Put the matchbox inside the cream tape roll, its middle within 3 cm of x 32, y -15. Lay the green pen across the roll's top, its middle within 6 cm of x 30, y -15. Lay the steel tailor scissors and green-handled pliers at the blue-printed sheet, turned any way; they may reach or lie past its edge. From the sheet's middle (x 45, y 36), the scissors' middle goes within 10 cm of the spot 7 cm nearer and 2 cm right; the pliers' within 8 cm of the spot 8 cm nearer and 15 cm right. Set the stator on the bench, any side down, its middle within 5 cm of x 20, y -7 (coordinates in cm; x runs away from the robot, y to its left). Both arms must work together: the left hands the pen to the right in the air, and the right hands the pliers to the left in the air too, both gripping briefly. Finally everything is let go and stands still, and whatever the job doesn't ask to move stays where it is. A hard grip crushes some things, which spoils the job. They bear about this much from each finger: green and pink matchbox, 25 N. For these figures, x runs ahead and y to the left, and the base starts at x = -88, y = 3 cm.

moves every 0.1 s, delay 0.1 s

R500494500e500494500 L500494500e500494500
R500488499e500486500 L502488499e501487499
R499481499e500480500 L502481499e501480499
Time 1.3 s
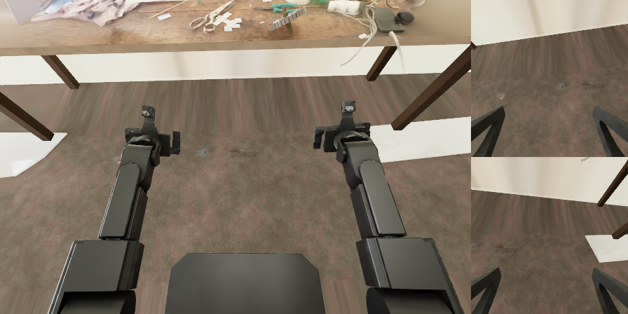C561 R576632348510554584599485498099e581608231 L441635347493557582599514498099e433608231

R500475499e500473500 L501474500e500474500
R500470499e500469500 L501470500e500469500
R500467499e500465500 L501466499e500465500
R499462500e500461500 L502463500e501461499
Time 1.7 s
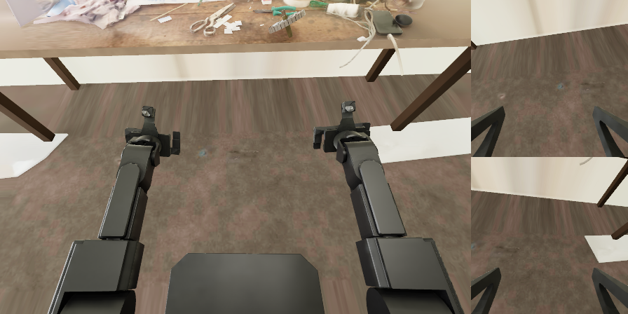C560 R576630351509554584599485499099e582605234 L441633349493558581599514499099e434605233

R499460500e499457500 L501459501e501457500
R500458500e499453499 L501459500e501453499
R500459500e499449499 L500458500e501449499
R500459501e498446499 L502459501e502446499
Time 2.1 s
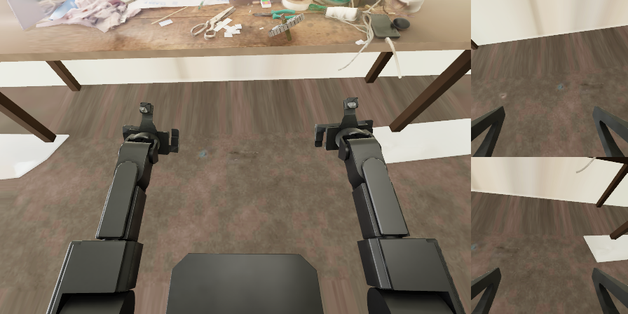C560 R574627352510555583599485498099e579606234 L439630350493558581599513499099e431606234

R499459501e496442499 L502460501e504442499
R499458501e495438499 L503459501e505439499
R499464502e495442499 L502465502e506442499
R500464502e493438499 L502464502e507438499
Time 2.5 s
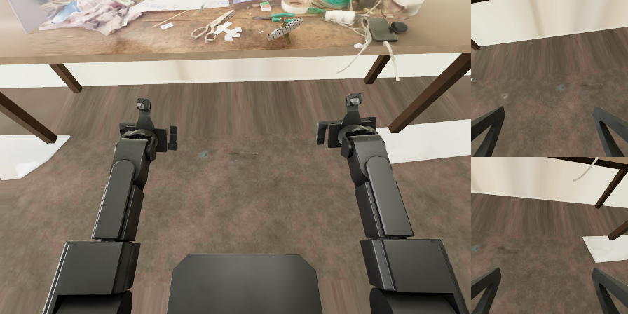C561 R576626347509555583599485499099e583607231 L440629345492558581599513500099e432607230

R500470502e493441499 L502470501e508441499
R500465502e493437499 L502466502e508437499
R500469502e493440499 L502470502e508440499
R499464503e492436499 L502466502e508436499
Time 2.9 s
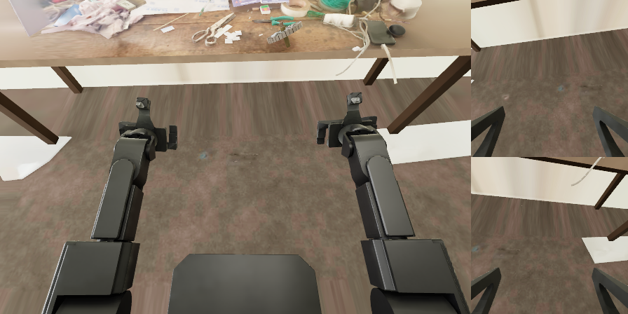C560 R573623348510555583599485498099e580605232 L438626347493558581599513499099e429605232

R499469502e492439499 L502469502e508439499
R499472502e492442499 L502472502e508442499
R499469502e492438499 L502469502e508439499
R500472501e492441499 L502472501e508442499
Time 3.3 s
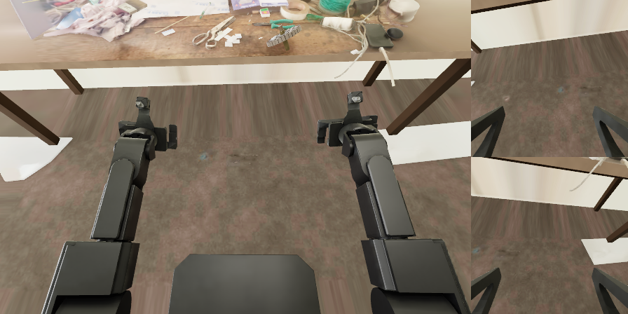C560 R572624351510554584599485498099e579607234 L437627349493558581599513499099e427607234

R499468501e492437498 L502468501e508438499
R500471501e492440499 L502471501e508441499
R500467502e492436499 L502467502e508437499
R500471501e492439499 L502470502e508440499
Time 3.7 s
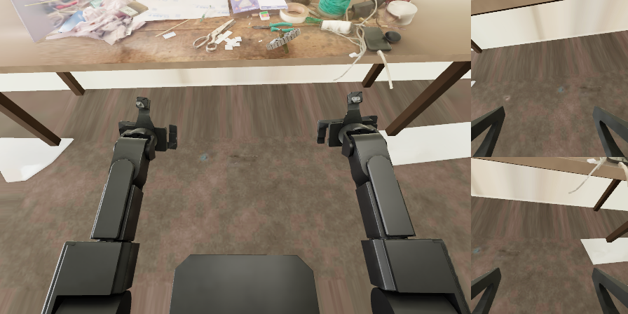C561 R575624349509554583599485499099e583607232 L440627346492558581599513500099e431607231

R500466502e492436499 L502466502e509436499
R500469502e492438499 L502470502e509439499
R499472502e492442499 L502473502e509442499
R499469502e491438499 L501470502e508438499
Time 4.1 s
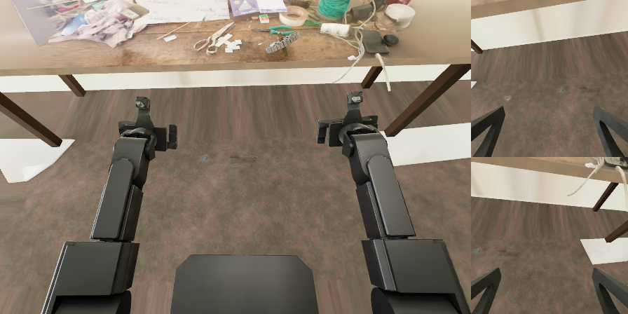C560 R574622349509554583599485499099e581606232 L439625347492558581599513500099e430606232

R499472501e491441499 L501473501e509441499
R499467502e491437499 L502468501e509437499
R500471501e491440499 L501471501e509440499
R499474502e491443499 L501475502e509443499
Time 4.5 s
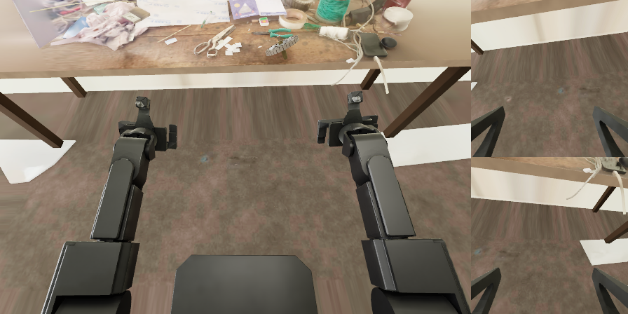C560 R576623350510554583599485498099e583606234 L440626349492558581599513500099e432606233

R500470502e491439499 L501471502e508439499
R499473501e492442499 L501474501e509442499
R500468501e491438498 L502469501e509438499
R499471501e491441499 L501472501e509441499
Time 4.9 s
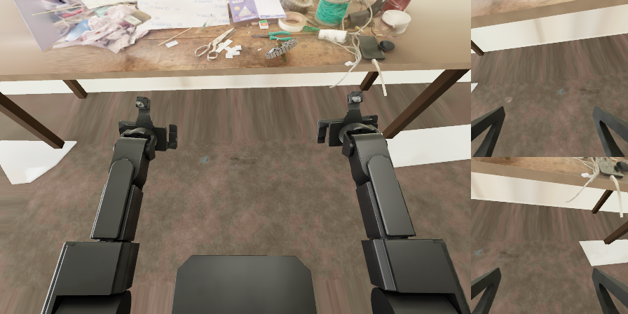C561 R573625349509554584599485499099e581609232 L438629346492558581599513500099e430609230

R500468502e491437499 L502468501e509437499
R500472501e491440499 L501471501e509440499
R500474502e491443498 L502474502e509443499
R500473501e491441499 L501473502e509441499
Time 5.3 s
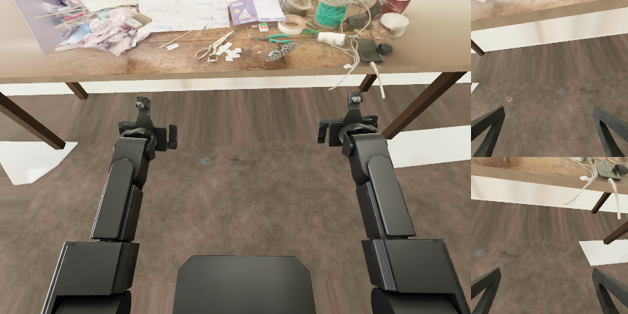C560 R570620350509554584599485500099e578603233 L434623347492558581599513501099e427603231

R499476501e492444499 L501476501e508444499
R499479501e492447499 L501479501e508447499
R500482500e491450499 L501482500e508450499
R499482500e492453499 L502483500e509453499
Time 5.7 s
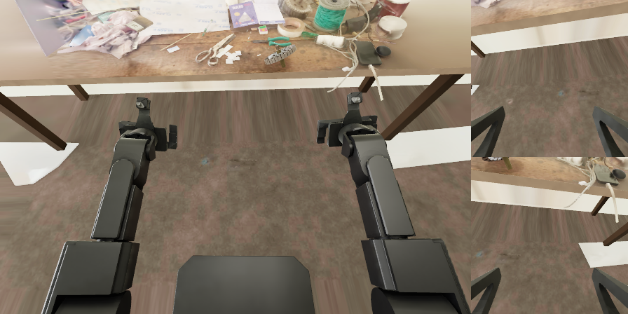C561 R575623347509553584599485500099e583606230 L439627344492557582599513500099e432606228

R499483500e493456499 L502483500e508456499
R501483499e494458499 L502483499e507459499
R500483499e494462499 L503483500e507462499
R499483500e494464499 L503483500e507465499
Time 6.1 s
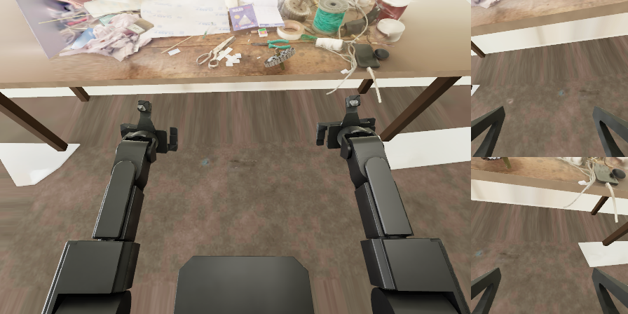C561 R577625349510554584599484498099e582604232 L440628348493557582599514499099e431604232

R499484500e494467499 L502484499e507468499
R499484499e495470499 L501483499e505470499
R500483499e496473499 L498482500e503473499
R500482500e498475499 L498482500e502475500
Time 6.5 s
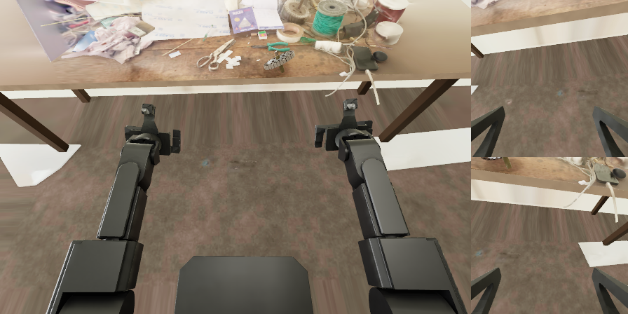C560 R577629350509554584599484499099e583606233 L442633348494557582599513499099e434606232

R499483500e498478500 L499482500e501478500
R499483500e499481500 L500483500e501481500
R499485500e499484500 L500486500e501484500
R499488500e499487500 L500488500e501487500
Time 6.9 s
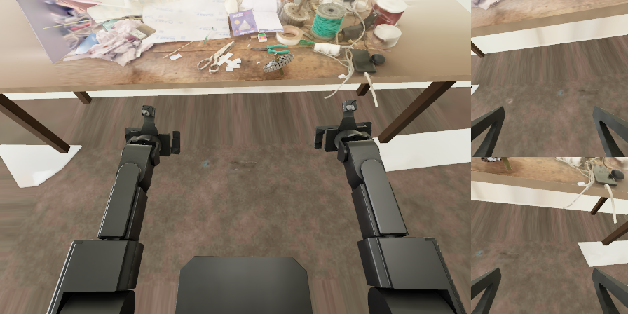C560 R580631349510554583599484499099e585607232 L444634348493558581599513499099e436607232

R499491500e499490500 L500491500e501490500
R499494501 L500494501
R499497501 L500497501
R500498501
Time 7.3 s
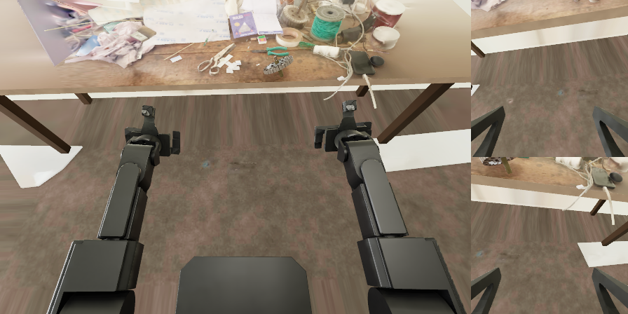C561 R574628345509554584599484499099e580604228 L439632343493558581599513500099e432605226

R499498500
L500498501
hold
hold
hold
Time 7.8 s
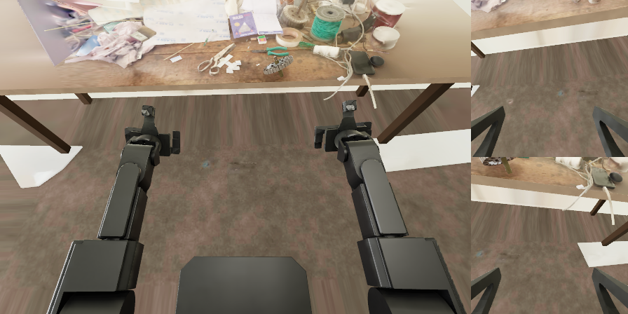C561 R574628346509554584599484499099e580604228 L439632343493558581599513500099e432604227

R494493499497500501500 L504493500496502500500
R490488497494500502500 L508488500492505500500
R482477498493499503500 L512473505491508501500
R478470499491498503500 L514464509490510501500
R474464502492498504500 L514460510490511502500
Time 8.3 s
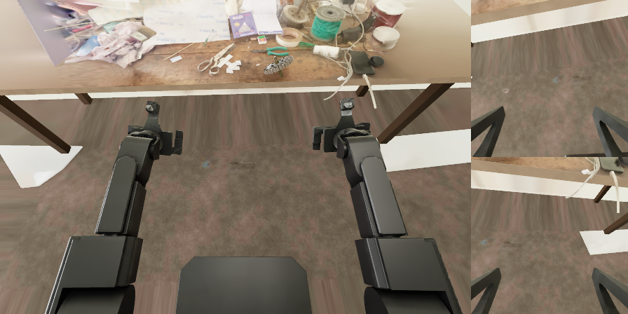C561 R571628342509566575599486500099e578605229 L443630341499571571599511491099e431604230

R472463503492498504500 L514463508489511502500
R473466501491498504500 L515465507489511501500
R474466500491498504500 L514466506488511502500
R475466501492498504500 L513467506488511502500
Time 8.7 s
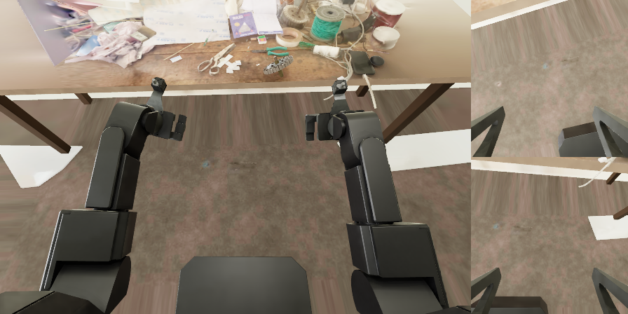C561 R562618340505579562600491503099e574604237 L449619342508584554596507475099e428600242

R474467501492498504500 L514468506488511502500
R474468500491499504500 L513470506488511502500
R474468499490499504500 L513472506487511502500e435437549
R483478502496499503500 L499485503492506506500e442446533
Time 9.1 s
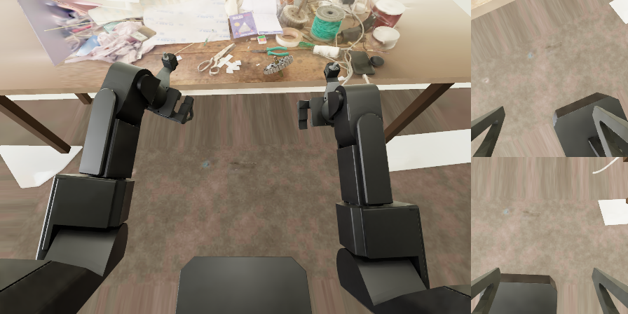C561 R552609338499588548600499504099e572602246 L459607343520591536591496459099e424593255

R497488501498497498500e543480517 L483496501497502510500
R523493503501497489500e518492502 L497506496498501502500
R503495502e479510490 L503508495
R491498499e471513489 L502505496
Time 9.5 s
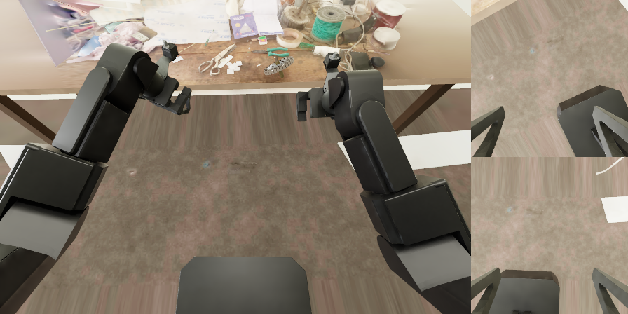C561 R552605339498589546600499505099e588595255 L456603345515593533590501457099e411582263

R497498499e475512488 L501505496
Re477512488 L501503497
Re477512488 L500502498
Re476512488
